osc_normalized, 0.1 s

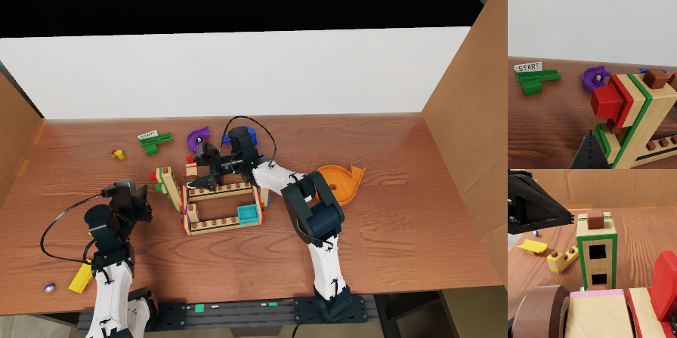R 359 131 201, -11 97 -20, 99 11 2, 71. L 307 261 208, 95 -23 -20, -20 -97 15, 0. Camera -150 -30 964, 56 -2 -83, -4 -100 0

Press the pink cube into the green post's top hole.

[0.000, 0.028, 0.002, 0.000, 0.000, 0.000, 0.42, 0.036, 0.009, -0.011, 0.031, 0.001, 0.033, 1.00]
